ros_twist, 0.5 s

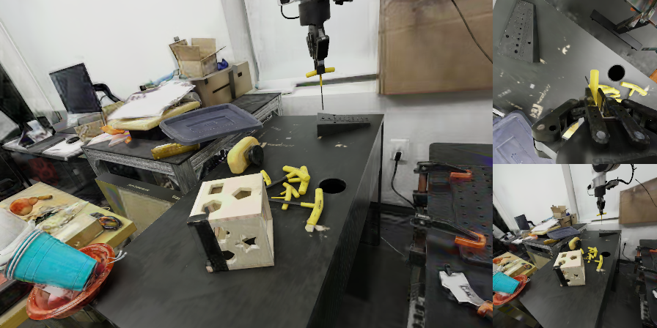R 458 -197 284, -1 0 -100, -52 85 0, 13. Camera 236 539 440, 53 -71 -47, -85 -48 -22

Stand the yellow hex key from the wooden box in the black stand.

twist: {linear: {x: -0.011, y: -0.113, z: -0.012}, angular: {x: 0.00, y: 0.00, z: 0.05}}
gripper: {position: 0.000}
